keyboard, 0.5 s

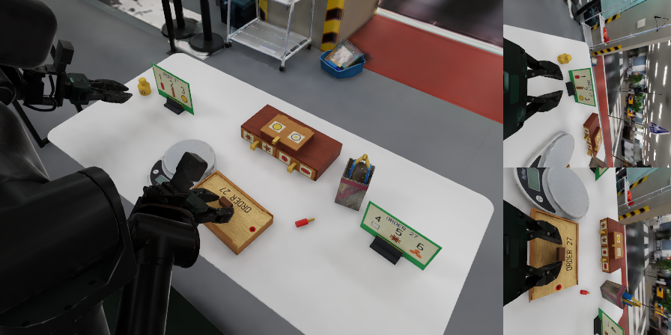R -71 762 522, 52 67 52, 71 -1 -70, 47. L -378 700 887, 75 47 47, 54 0 -84, 29. Camera 805, 0 76 65, 100 0 0

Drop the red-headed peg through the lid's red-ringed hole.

R> a2 r32 s15 i3 q8 l1 z8
